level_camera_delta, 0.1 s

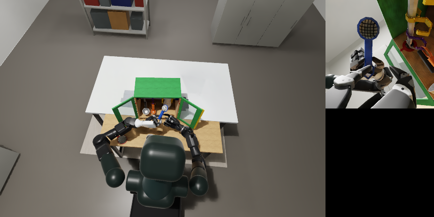R 39 1064 533, -77 -64 2, -34 43 84, 34, tips 21 68 204, 17 121 202, 3 69 135, -20 76 137, -43 84 138. L 9 1023 507, 79 6 62, 60 -28 -75, 16, tips 7 92 184, 9 131 179, 20 97 133, 42 104 129, 65 111 125. Camera 1277, 2 87 49, 100 -2 0

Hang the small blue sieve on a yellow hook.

R501490491493494511499t500501500 L500500500500500500484t500500500l500500500
